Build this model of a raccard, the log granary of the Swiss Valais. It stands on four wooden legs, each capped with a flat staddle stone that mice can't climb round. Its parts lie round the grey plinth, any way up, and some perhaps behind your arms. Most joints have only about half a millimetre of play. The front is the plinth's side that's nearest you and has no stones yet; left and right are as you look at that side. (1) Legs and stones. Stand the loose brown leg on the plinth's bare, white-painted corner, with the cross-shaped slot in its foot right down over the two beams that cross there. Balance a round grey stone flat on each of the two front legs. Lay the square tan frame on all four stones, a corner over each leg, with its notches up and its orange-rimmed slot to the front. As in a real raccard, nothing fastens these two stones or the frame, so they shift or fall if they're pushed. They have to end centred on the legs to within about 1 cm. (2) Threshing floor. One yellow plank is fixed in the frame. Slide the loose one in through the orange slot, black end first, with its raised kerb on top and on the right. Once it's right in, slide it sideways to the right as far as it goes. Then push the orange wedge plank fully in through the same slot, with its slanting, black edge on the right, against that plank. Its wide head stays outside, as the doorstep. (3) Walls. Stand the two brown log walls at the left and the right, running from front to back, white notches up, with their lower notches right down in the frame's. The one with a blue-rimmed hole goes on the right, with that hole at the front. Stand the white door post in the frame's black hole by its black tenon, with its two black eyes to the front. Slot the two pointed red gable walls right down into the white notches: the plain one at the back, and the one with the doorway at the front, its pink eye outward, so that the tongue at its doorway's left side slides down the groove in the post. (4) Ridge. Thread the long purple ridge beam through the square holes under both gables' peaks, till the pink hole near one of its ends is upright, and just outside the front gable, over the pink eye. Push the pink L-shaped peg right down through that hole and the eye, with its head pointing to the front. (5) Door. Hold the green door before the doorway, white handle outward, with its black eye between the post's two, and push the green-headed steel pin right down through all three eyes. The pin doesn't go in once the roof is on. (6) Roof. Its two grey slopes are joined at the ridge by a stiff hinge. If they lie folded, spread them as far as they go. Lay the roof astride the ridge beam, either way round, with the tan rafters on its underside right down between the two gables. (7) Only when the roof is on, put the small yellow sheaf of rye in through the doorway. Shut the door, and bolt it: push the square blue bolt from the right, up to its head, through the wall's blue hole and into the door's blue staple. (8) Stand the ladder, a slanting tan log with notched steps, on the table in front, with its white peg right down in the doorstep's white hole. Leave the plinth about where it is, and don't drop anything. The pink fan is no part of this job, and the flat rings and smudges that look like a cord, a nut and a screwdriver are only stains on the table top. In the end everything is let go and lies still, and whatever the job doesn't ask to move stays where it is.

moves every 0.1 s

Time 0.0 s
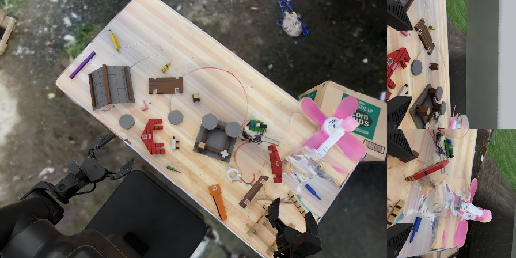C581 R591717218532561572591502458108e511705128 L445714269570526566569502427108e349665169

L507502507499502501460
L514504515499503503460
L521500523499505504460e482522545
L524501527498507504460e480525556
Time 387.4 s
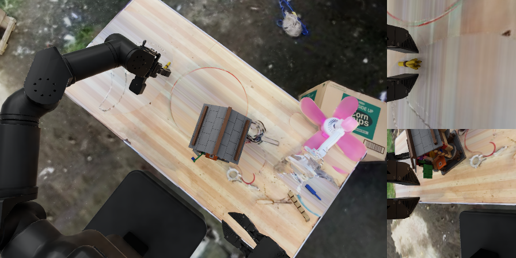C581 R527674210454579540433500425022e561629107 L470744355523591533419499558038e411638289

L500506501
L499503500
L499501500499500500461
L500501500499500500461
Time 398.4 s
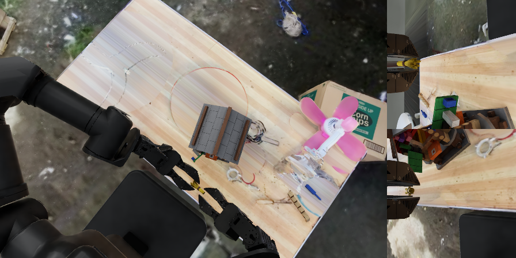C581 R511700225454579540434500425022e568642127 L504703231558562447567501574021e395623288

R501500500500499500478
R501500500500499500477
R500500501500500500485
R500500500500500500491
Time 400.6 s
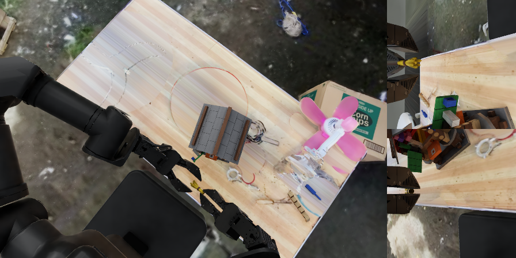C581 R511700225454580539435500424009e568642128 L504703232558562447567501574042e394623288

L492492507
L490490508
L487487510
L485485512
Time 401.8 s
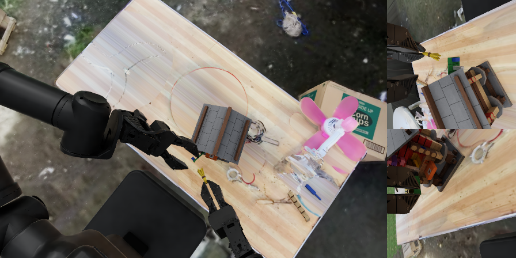C581 R514706233474570566410506457009e565644120 L502683252556575466570479569042e387609283

R498514502504517503491 L515474523517502500500
R497514503504516503491 L513478519512502500500
R497515502504517503491 L510483514508501499500
R496514503504517503491 L504491507504500500500
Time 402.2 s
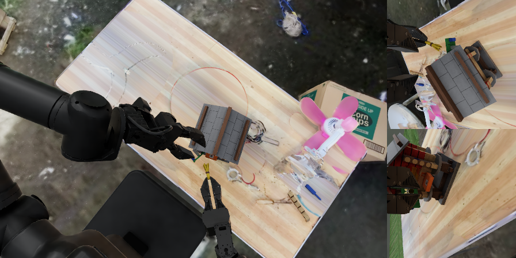C581 R516710236492564577402507484009e564648117 L507676259556580478570468563042e391602281

R494514502504516504491 L501496501
R495514504505516503491
R496515504505517503491
R494515505504517504491
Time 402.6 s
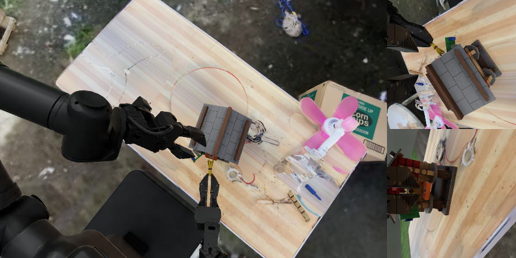C581 R517713239509557582400505507009e562656119 L507675259556580478571468563042e391601280

R495516505504517504491
R497513509504515503491
R497513509503512503491
R498508509503509502491e485528508
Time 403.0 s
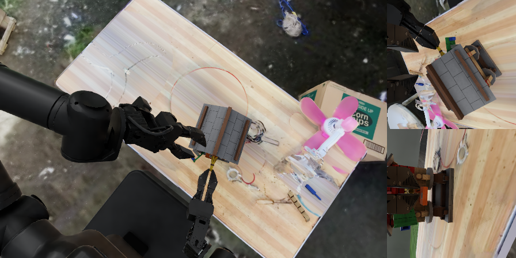C581 R518717243527552581405501531009e557669125 L507675259556580478571468563042e391601280

R498506506501505501491e490518504
R500503506
R502501507
R502500507
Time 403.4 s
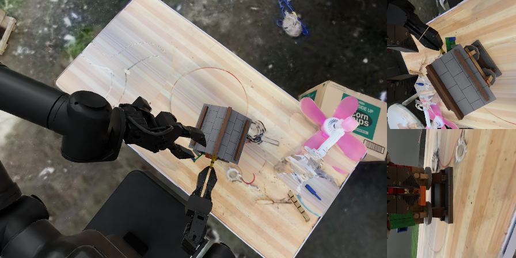C581 R518719245529552581406500534009e555674127 L507675259556580478571468563042e391601280

R502500507
R501500507
R501500504
hold
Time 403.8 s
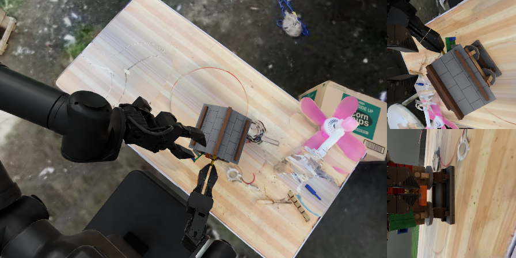C581 R519719248529551581406500534009e555674128 L507675259556580478571468563042e391601280

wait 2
R500500502
R501499504501499500491
R501499505
R503499504
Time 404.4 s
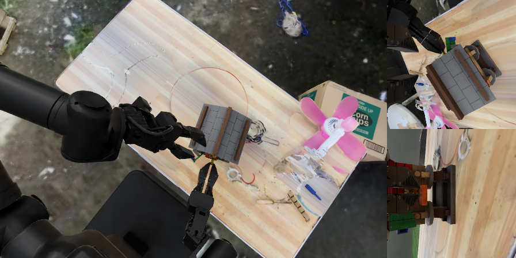C581 R519719249528551581406499533009e555674129 L507675259556580478571468563042e391601280

R502499505
R501499507
R502500507
R502500507
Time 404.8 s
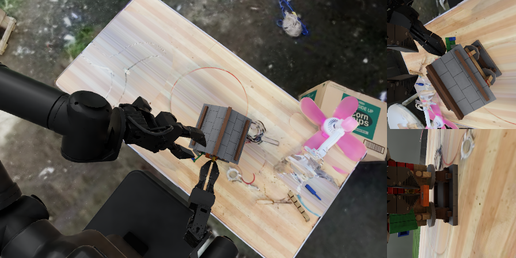C581 R520718251529551581406499533009e555675130 L507675259556580478571468563042e391601280

R502500506
R502500507
R502500507
R502500507
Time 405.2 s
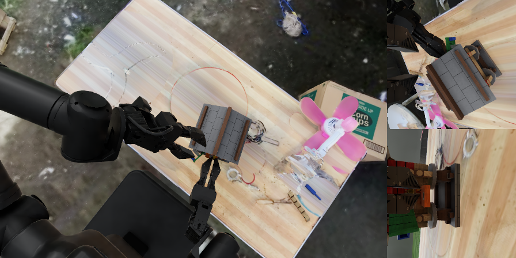C581 R521719254529551581406499533009e555675132 L507675259556580478571468563042e391601280

R501500507
R501499507
R501499507
R502499507
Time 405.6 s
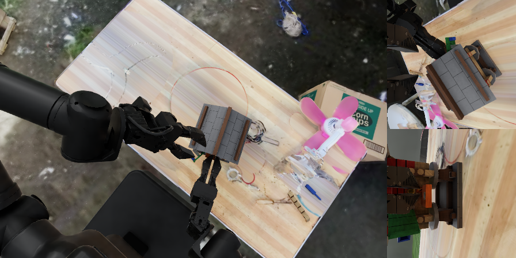C581 R522718257529551581406500533009e555676134 L507675259556580478571468563042e391601280

R502500507
R502500507
R501500506
R501499506
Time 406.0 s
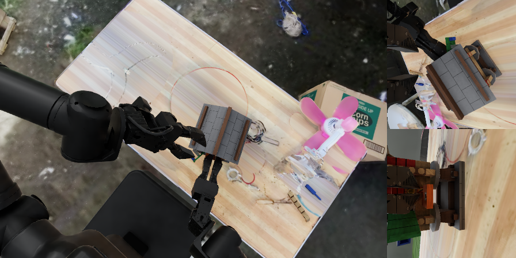C581 R523719259529551581406500533009e555676136 L507675259556580478571468563042e391601280

R501499507
R501499506
R501500505
R501500505
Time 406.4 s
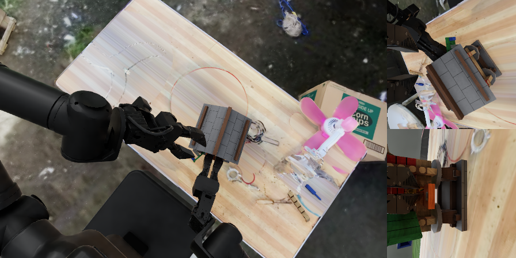C581 R524718261529551581406500533009e555676137 L507675259556580478571468563042e391601280

R501500504
R500500503
hold
hold
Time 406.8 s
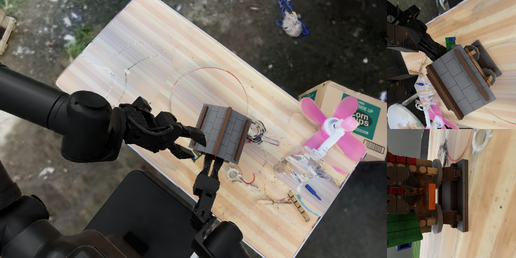C581 R524718262529551581406499533009e555676138 L507675259556580478571468563042e391601280

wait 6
R500500500501500500514
R500500500501500500505
hold
R500501498
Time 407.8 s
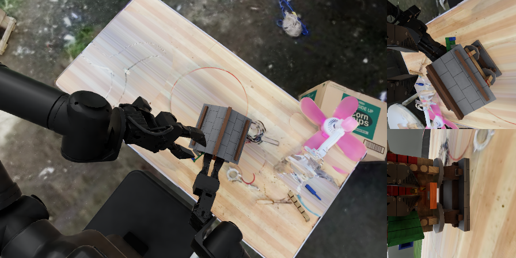C581 R524718263528550582406499533014e555677138 L507675259556580478571468563042e391601280

R500501498
hold
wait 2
R499501497
R498500494
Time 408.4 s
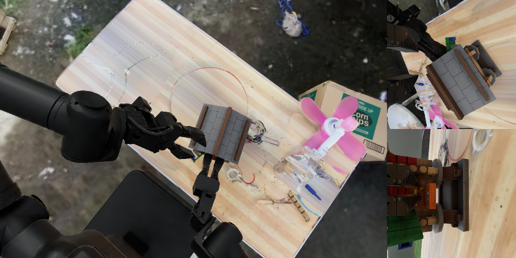C581 R524718262528550582406499533014e555677137 L507675259556580478571468563042e391601280

R497499494504500498500
R498498496509500497500
R496503494509499497486
R496503493509500497486
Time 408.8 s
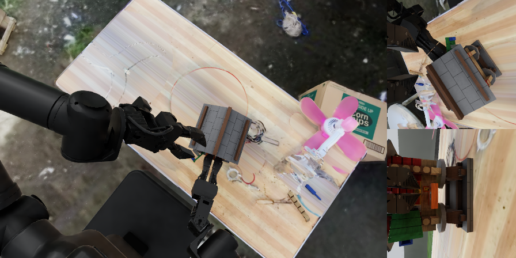C581 R523716261531537588406499533004e553678132 L507675259556580478571468563042e391601280

R498502495511500496492
R498502497514500495500
R499504497514501495500
R497505497514500495500
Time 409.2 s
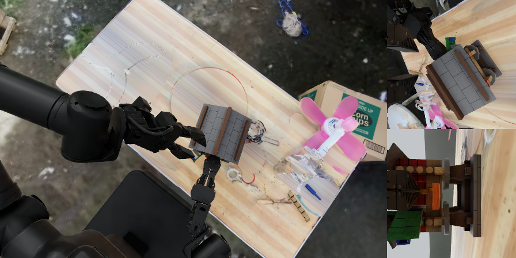C581 R523714260533514593406499533000e549682128 L507675259556580478571468563042e391601280

R498505498507500497500
R499508498
hold
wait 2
R501501502
